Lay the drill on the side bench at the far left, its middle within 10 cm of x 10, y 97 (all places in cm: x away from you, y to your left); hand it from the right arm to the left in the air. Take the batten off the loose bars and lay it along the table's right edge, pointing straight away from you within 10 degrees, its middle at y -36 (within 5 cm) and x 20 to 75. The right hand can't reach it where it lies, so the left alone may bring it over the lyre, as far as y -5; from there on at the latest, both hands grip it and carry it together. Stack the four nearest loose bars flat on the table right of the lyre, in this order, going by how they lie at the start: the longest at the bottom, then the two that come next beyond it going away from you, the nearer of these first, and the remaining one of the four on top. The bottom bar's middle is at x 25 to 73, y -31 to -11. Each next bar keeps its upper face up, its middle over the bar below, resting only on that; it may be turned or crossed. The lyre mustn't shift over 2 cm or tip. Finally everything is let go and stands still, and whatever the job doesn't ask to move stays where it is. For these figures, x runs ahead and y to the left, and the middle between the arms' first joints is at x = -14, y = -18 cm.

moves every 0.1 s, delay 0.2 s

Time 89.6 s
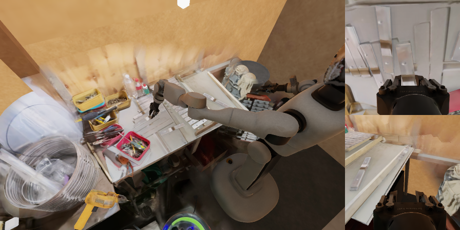C554 R681733480439558555566499575045e785622419 L460753425463592487545506411035e532648366

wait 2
L504489501
L507479501
L514473504500502500490
L521475504500503500490
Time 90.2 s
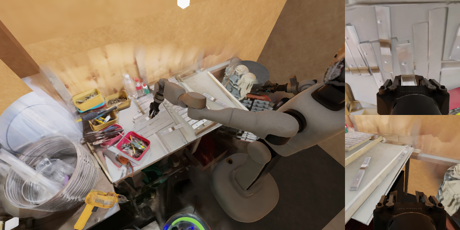C554 R681733480439558555566499575045e785622419 L460750425463592486546506411035e532646364

L530481507500505499490
L534487509500507499490
L536494510500508499490
L536497510500509500490
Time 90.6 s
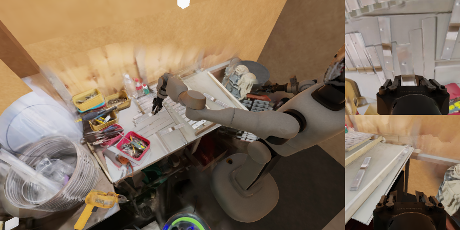C554 R681733480439558555566499575045e785622419 L468741427462592488542506410035e529639358

L537500510499510500490
L538501511499511499490
L537502511500511499490
L535502511500510500490
